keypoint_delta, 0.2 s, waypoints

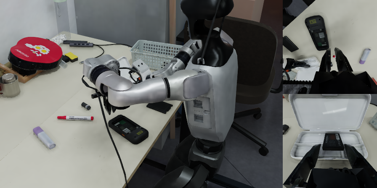R -33 796 1185, -66 56 50, 60 0 80, 62. L -96 715 922, 1 100 -1, -82 0 -58, 11. Camera 828, 0 58 82, 100 0 0

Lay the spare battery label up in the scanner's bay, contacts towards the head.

R498500502498498497503498504 L500500500504500502497500497
